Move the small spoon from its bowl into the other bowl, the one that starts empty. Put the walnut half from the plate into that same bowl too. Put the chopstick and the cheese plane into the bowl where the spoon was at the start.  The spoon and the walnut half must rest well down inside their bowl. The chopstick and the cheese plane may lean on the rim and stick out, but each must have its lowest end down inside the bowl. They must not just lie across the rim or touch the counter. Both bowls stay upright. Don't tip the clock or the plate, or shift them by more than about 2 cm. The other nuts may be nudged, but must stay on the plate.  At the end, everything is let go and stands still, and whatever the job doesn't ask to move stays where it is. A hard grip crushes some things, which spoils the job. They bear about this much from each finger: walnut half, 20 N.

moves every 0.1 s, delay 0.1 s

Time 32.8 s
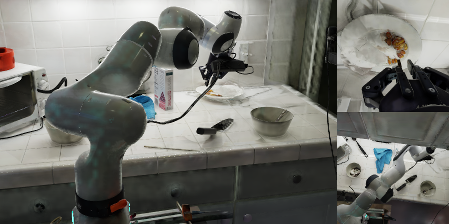C521 R546628659482589542405495470023e497560529

R502510503
R502509502
R502509501
R503507502
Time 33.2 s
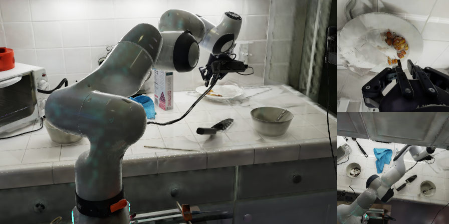C521 R546630659481589541405494470023e497563530

R504502504
R503495505
R502491504
R501492502
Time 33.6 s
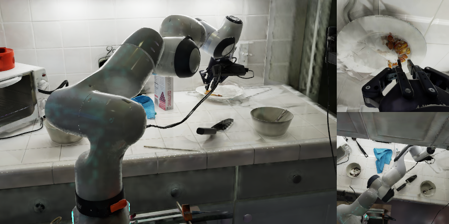C521 R547632660481589541405494469023e498566530

R501495500
hold
R500501498
R500502498
